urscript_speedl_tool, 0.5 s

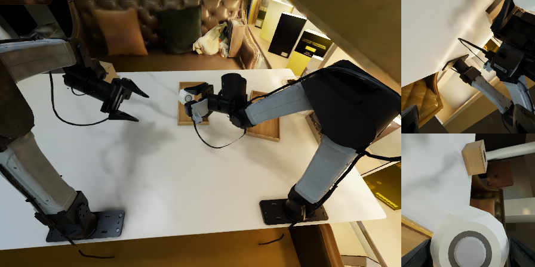R -33 421 459, -84 25 48, -12 -95 29, 61. L -180 371 357, 88 46 -15, 45 -66 60, 79. Camera 559, 2 82 58, 100 -2 0

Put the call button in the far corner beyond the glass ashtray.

speedl(in_tool([-0.110, 0.030, 0.023, -0.02, -0.31, 0.34]), a=5) # right
rq_move(132) # right
speedl(in_tool([-0.001, 0.000, 0.000, 0.00, 0.00, 0.00]), a=5) # left
rq_move(50) # left
